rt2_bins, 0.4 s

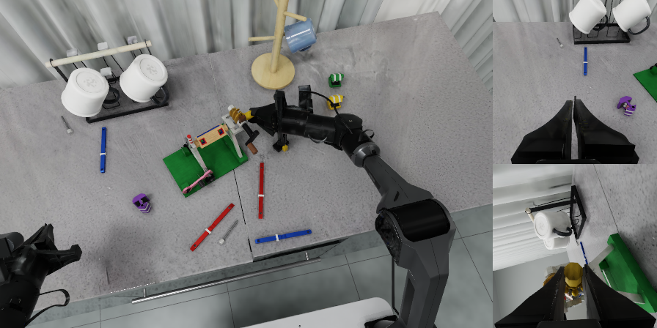R 543 -97 105, 51 84 -19, -25 -7 -97, 18. L 328 341 178, 82 1 -57, 1 -100 0, 0. Camera 141 -2 759, 39 -7 -92, -20 -98 -1

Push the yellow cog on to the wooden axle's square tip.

0 130 125 128 128 128 127 255 128 128 128 128 128 128 255
